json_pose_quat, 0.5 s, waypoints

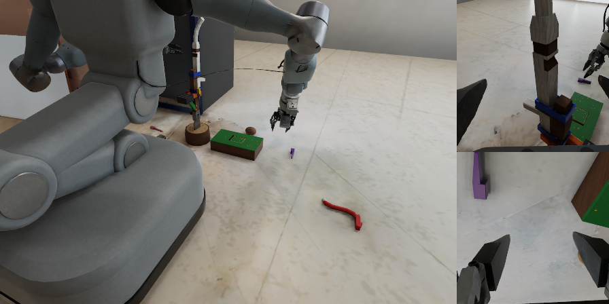R 465 -412 124, 31 19 -93, -36 93 7, 63. L 423 68 454, 54 -79 -28, -82 -57 2, 101. Camera -670 -640 755, 76 33 -56, 40 -92 0
{"right": {"position": [0.465, -0.412, 0.124], "rotation": [0.170, -0.177, 0.967, 0.068], "gripper": 0.063}, "left": {"position": [0.423, 0.068, 0.454], "rotation": [0.287, 0.709, -0.367, 0.529], "gripper": 0.101}}

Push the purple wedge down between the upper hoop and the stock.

{"right": {"position": [0.476, -0.488, 0.074], "rotation": [0.130, -0.078, 0.988, 0.011]}, "left": {"rotation": [0.287, 0.709, -0.367, 0.530]}}
